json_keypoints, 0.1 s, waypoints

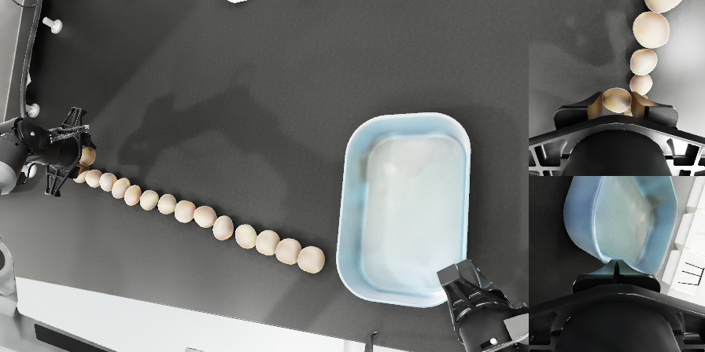R 203 -107 70, 70 40 -59, 50 32 81, 0. L 358 598 66, 13 39 -91, -97 24 -4, 36. Camera 172 -218 693, 19 53 -83, 12 -85 -52
{"right": {"points": [119.4, -155.7, 140.6, 198.5, -110.3, 62.0, 208.4, -104.0, 78.2]}, "left": {"points": [342.2, 551.2, 175.5, 331.3, 605.1, 65.2, 385.5, 591.8, 67.5]}}

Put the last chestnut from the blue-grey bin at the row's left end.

{"right": {"points": [119.3, -155.4, 139.5, 199.3, -109.9, 61.9, 209.1, -103.7, 78.2]}, "left": {"points": [343.0, 602.0, 179.2, 343.1, 660.5, 72.8, 378.9, 651.4, 74.2]}}
